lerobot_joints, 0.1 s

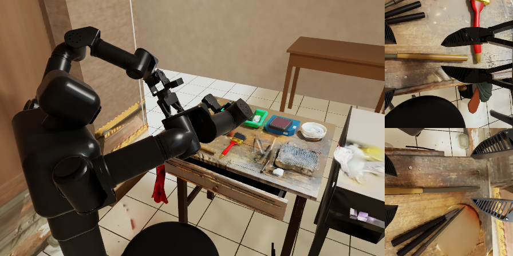R joints 73 -169 -48 -46 -79 -9 75, 562 12 71, -23 62 -75, 94 34 0, 32. L joints 34 146 31 -101 99 21 -33, 511 107 112, 19 -54 -82, -94 -34 0, 50. Camera -58 -822 765, 48 70 -53, 82 -57 0
{"right_j1.pos": 73.0, "right_j2.pos": -169.1, "right_j3.pos": -48.1, "right_j4.pos": -45.6, "right_j5.pos": -78.7, "right_j6.pos": -8.9, "right_j7.pos": 75.0, "right_grip.pos": 34, "left_j1.pos": 34.2, "left_j2.pos": 146.4, "left_j3.pos": 30.7, "left_j4.pos": -101.4, "left_j5.pos": 99.2, "left_j6.pos": 21.1, "left_j7.pos": -32.5, "left_grip.pos": 53}

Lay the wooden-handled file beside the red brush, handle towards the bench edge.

{"right_j1.pos": 73.7, "right_j2.pos": -169.8, "right_j3.pos": -48.0, "right_j4.pos": -46.5, "right_j5.pos": -78.5, "right_j6.pos": -8.6, "right_j7.pos": 73.1, "right_grip.pos": 34, "left_j1.pos": 34.2, "left_j2.pos": 146.4, "left_j3.pos": 30.7, "left_j4.pos": -101.4, "left_j5.pos": 99.2, "left_j6.pos": 21.1, "left_j7.pos": -32.5, "left_grip.pos": 54}
